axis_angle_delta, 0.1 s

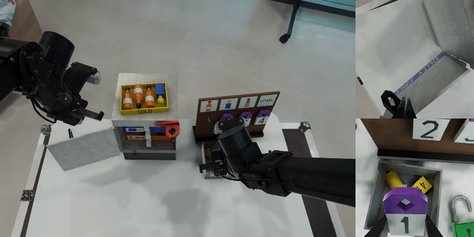R 326 -157 99, 61 5 -79, 13 -99 4, 33. L 369 200 220, 21 -9 -97, -40 -92 0, 0. Camera -28 -5 780, 57 -3 -82, -4 -100 1

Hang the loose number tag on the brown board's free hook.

right position: 3.2 2.3 2.0; rotation: 0.23 -0.96 -0.19 11.5; gripper: 0.0
left position: 0.0 0.0 0.0
